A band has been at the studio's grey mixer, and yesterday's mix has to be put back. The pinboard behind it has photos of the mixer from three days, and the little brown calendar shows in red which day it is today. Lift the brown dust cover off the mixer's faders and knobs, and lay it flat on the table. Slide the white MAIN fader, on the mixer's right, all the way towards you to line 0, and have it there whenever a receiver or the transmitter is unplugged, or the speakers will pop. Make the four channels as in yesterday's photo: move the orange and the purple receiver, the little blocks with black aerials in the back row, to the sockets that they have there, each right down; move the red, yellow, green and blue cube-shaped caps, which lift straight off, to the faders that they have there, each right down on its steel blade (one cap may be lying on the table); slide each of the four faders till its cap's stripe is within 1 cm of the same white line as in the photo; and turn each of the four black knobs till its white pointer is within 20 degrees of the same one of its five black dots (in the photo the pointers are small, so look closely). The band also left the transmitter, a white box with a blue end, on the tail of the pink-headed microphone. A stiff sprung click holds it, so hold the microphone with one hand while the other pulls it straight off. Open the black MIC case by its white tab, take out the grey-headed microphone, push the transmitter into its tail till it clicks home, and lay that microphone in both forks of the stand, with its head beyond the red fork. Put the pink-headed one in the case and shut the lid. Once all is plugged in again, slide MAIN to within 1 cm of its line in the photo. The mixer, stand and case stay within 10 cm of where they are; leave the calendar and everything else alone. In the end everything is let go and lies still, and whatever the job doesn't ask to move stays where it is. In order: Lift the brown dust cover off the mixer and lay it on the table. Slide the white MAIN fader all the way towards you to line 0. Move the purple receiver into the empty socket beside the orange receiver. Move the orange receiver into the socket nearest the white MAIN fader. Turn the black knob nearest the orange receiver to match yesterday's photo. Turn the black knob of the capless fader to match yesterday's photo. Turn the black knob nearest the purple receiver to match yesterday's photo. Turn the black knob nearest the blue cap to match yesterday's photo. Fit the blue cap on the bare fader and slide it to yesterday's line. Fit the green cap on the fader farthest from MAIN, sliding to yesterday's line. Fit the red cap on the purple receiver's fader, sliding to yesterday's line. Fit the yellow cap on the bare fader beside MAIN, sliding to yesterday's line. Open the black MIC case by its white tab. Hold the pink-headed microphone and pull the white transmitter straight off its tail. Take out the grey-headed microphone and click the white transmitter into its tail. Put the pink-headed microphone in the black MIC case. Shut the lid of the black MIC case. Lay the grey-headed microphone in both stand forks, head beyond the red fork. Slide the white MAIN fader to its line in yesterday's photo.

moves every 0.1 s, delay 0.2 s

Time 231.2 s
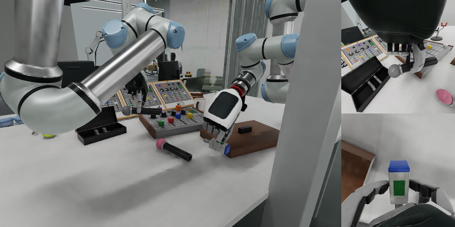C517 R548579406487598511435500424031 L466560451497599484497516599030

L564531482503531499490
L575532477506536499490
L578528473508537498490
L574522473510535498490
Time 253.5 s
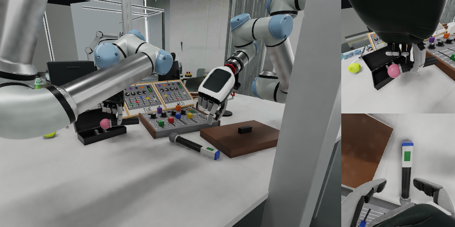C517 R544559422487598511435500424047 L430577456502600492450508586030

L449507521508481502490
L476502510504491501490
L494500503
hold
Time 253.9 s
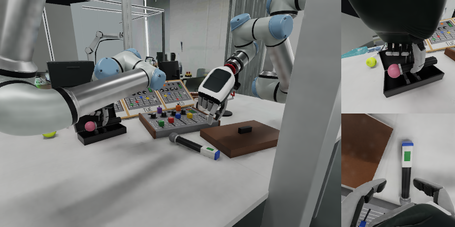C517 R544559422487598511435500424047 L414580462500600500432500574030

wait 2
L501506500
L501511500
L500516500
L499516500
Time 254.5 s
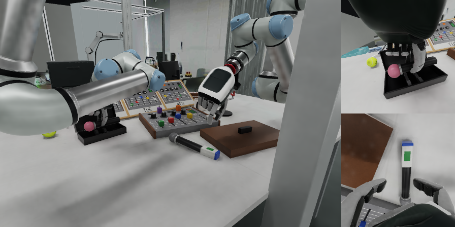C517 R544559422487598511435500424047 L414582463500600500432500574030

L499516499
L500515499
L500513499
L500511500
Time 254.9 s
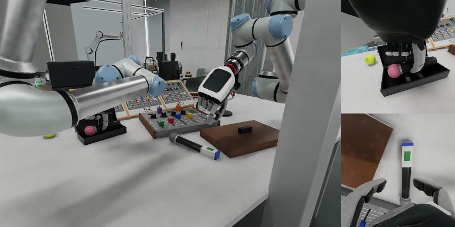C517 R544559422487598511435500424047 L414587463500600500432500574030

L500506499
L500503499
L500501499500499499517
L500501499500500499517
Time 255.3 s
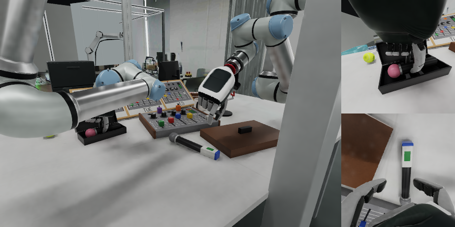C517 R544559422487598511435500424047 L414589463500600500432500574030

L499501499500500499512
L498500500500500500505
hold
hold
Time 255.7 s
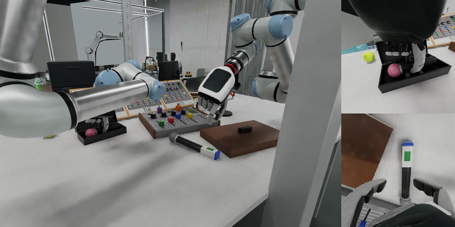C517 R544559422487598511435500424047 L414589462501600500432500574034

hold
L500494500500500500505
L500488500500500500505
L500487500
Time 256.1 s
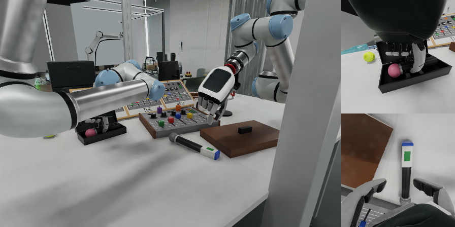C517 R544559422487598511435500424047 L414589462501600500432500573035

L501487500500500500506
L501487500500500500506
L501488501
L500488501500500500505
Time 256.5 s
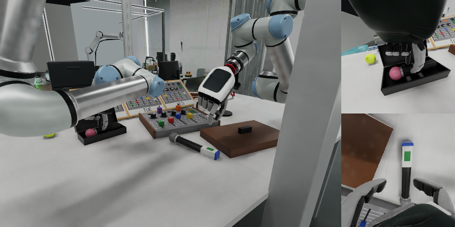C517 R544559422487598511435500424047 L414584462501600500432500573038

L500486500500500500505
L501488500
L501488500500500500505
L501487500500500500505
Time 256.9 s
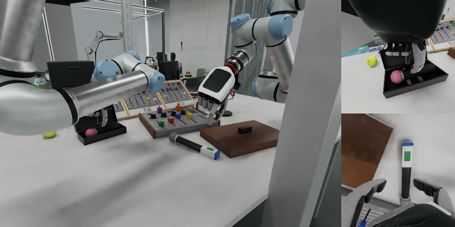C517 R544559422487598511435500424047 L414580462500600500432500573039

L500488500
L501488500
L501486501
L501487501
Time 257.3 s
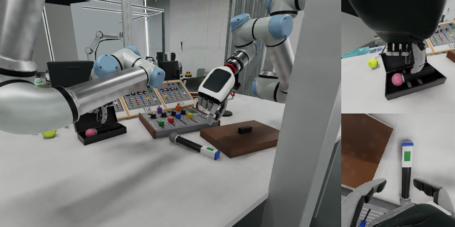C517 R544559422487598511435500424047 L414575462500600500432500573040

L500488500
L500487500
L501488500
L501494501
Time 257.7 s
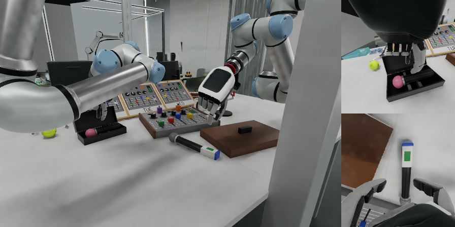C517 R544559422487598511435500424047 L414570462500600500432500573040

hold
hold
hold
hold
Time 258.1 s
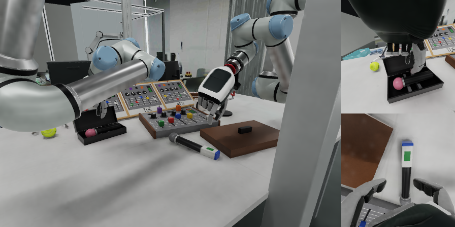C517 R544559422487598511435500424047 L414569463500600500432500573040

L497494503
L490479512497500499500
L482460521495500497500
L478444526494500496500
L479442522496500496500
L486456514497500498500
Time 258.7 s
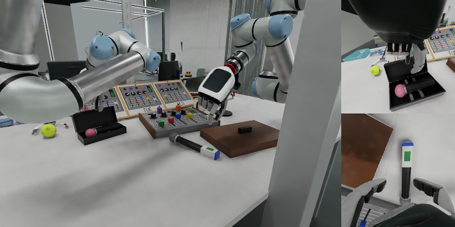C517 R544559422487598511435500424047 L409557469504600495432506573040

L493479506
L499495501
hold
hold
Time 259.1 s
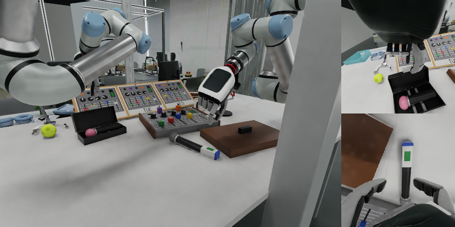C517 R544559422487598511435500424047 L405546472505600493432509573040

hold
L495508506499500499500
L482524519497500496500
L469538529495501494500
L470534525495501494500
L484517512497500497500
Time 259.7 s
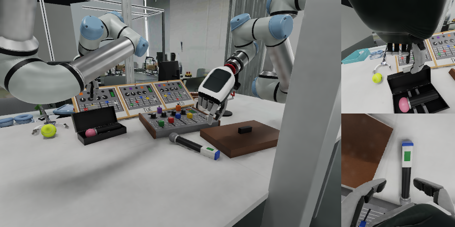C517 R544559422487598511435500424047 L400553478509599489433514573040

L496504503
hold
hold
hold
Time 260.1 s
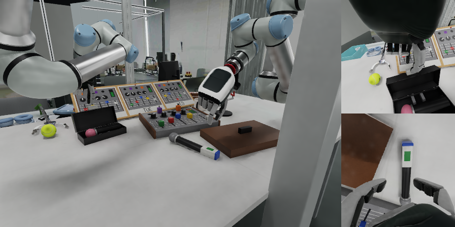C517 R544559422487598511435500424047 L395558481512598487433518572040

L502506499
L503512497
L502512497
L503511495
L505510494
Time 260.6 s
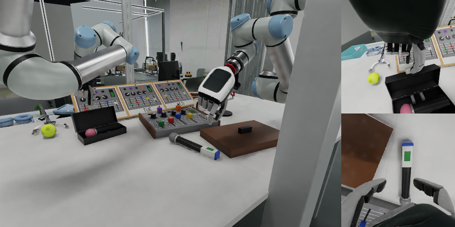C517 R544559422487598511435500424047 L396561480512598487433518572040

L507507491
L509501490
L510496488
L510495487
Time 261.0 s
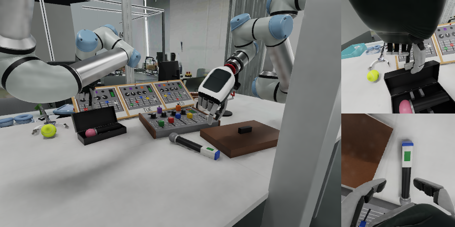C517 R544559422487598511435500424047 L399562477512598487433518572041

L507496490
L507496491
L508496490
L507497491
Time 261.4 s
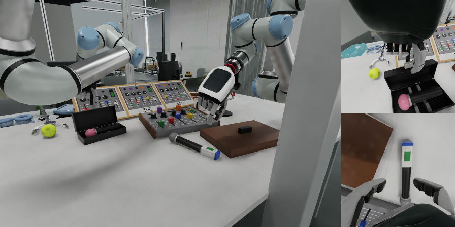C517 R544559422487598511435500424047 L402560474512598487433518572041

L507497490
L508497489
L507497490
L507498491
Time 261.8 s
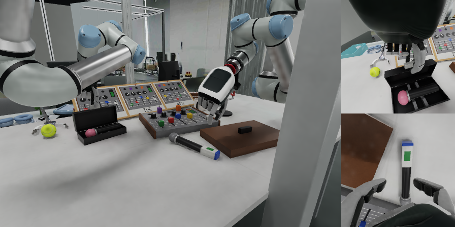C517 R544559422487598511435500424047 L405559471512598487433518572041

L508498490
L508499490
L508499490
L509500489
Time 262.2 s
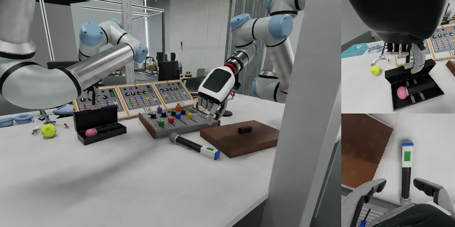C517 R544559422487598511435500424047 L408558468512598487433518572041

L508500490
L507501490
L508501489
L508501490
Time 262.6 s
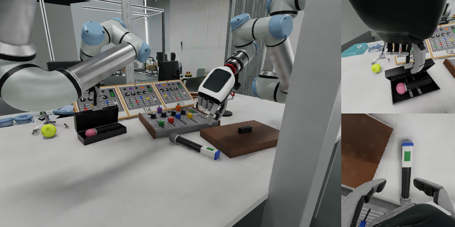C517 R544559422487598511435500424047 L410558465512598487433518572041

L508502490
L508503490
L507502490
L507503490
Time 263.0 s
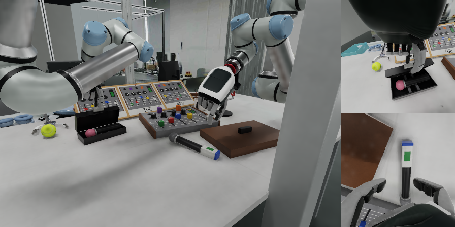C517 R544559422487598511435500424047 L414558461512598487433518572041

L508504489
L508504491
L507504491
L508505490
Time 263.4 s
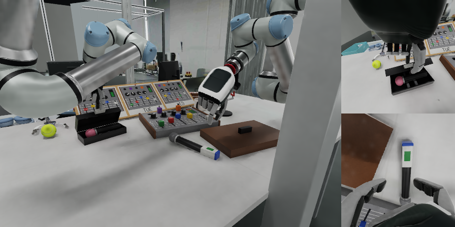C517 R544559422487598511435500424047 L417559458512598487433518572041

L507505491
L507506491
L507507490
L507506491
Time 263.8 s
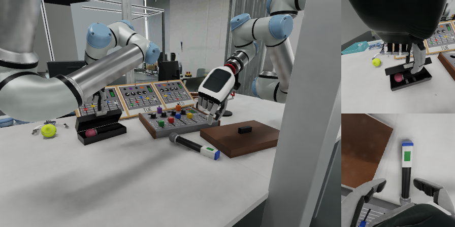C517 R544559422487598511435500424048 L419561456512598487433518572041

L506506492
L507508491
L506508492
L505508492
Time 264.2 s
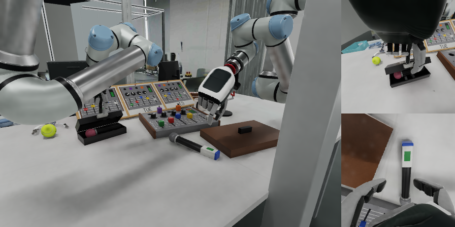C517 R544559422487598511435500424048 L422563453512598487433518572041

L506509492
L506508493
L505509494
L505510493
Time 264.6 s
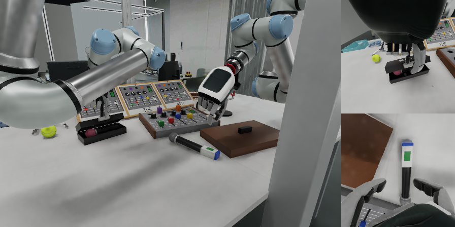C517 R544559422487598511435500424048 L424566450512598487433518572041

L505509493
L505509494
L505511494
L504510495
